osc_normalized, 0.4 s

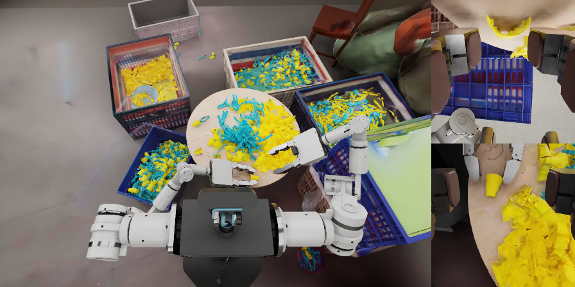R 387 -286 173, -5 64 -76, 100 8 0, 101. L 355 -191 24, 1 -91 -41, 100 1 0, 60. Camera -102 27 1354, 46 1 -89, 0 -100 -1

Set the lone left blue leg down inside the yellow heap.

[0.000, 0.000, 0.000, 0.000, 0.000, 0.000, -1.00, 0.002, 0.093, 0.164, -0.002, 0.001, 0.004, -0.12]
